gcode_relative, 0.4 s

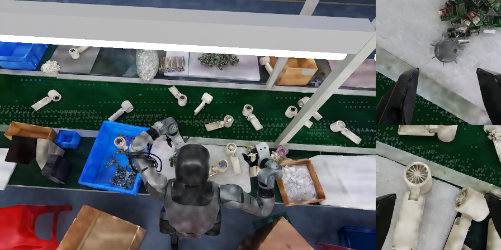R 241 -267 159, 72 34 -61, 43 -90 0, 82. L 289 108 66, -13 -14 -98, -55 83 -5, 53. Camera -189 15 1108, 50 3 -87, 10 -100 2

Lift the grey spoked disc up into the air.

T2 G91 G1 X-1.3 Y-3.0 Z-20.4 A2.6 B0.9 C-10.9 S52.3
